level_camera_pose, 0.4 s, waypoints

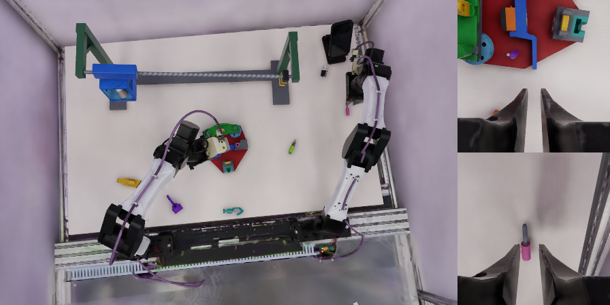R 453 1355 450, 0 99 12, 100 0 -3, 23. L -74 1298 235, 54 83 16, 30 -1 -95, 13. Camera 1391, 1 98 19, 100 -1 0
R613839363500599512600500497023 L482824309554583516530499405013

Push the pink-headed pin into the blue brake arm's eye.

R612845362499600508600501498022 L482824309554583516530499405012
